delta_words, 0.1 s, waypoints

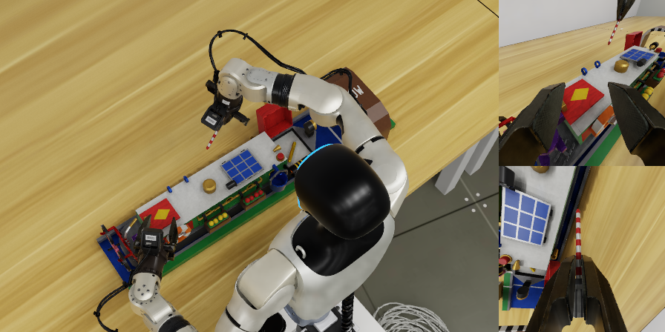R -57 1363 832, -17 98 2, -84 -16 53, 5. L -178 1402 618, 12 19 97, 99 1 -12, 45. Camera 1554, 0 88 47, 100 0 0

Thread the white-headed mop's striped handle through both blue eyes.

R left 6 down 22 near 20 tipnear 16 cw 6 tipleft 10 close 5 L down 1 tipaway 0 open 1
